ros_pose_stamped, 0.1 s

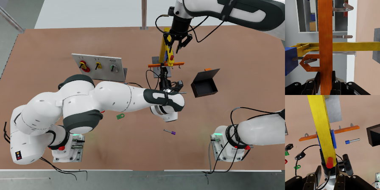R 404 -139 383, -25 5 -97, -13 -99 -2, 32. L 424 -104 205, 100 9 2, 2 2 -100, 25. Camera -53 19 935, 36 1 -93, -1 -100 -1
right_pose: {position: {x: 0.4036, y: -0.1394, z: 0.3829}, orientation: {x: -0.990, y: 0.063, z: 0.127, w: 0.018}}
right_gripper: {position: 0.0320}
left_pose: {position: {x: 0.4241, y: -0.1036, z: 0.2051}, orientation: {x: -0.513, y: 0.476, z: -0.479, w: 0.530}}
left_gripper: {position: 0.0254}

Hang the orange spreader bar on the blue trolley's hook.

right_pose: {position: {x: 0.4036, y: -0.1394, z: 0.3829}, orientation: {x: -0.990, y: 0.063, z: 0.126, w: 0.018}}
right_gripper: {position: 0.0324}
left_pose: {position: {x: 0.4290, y: -0.1084, z: 0.1959}, orientation: {x: -0.517, y: 0.480, z: -0.476, w: 0.525}}
left_gripper: {position: 0.0000}
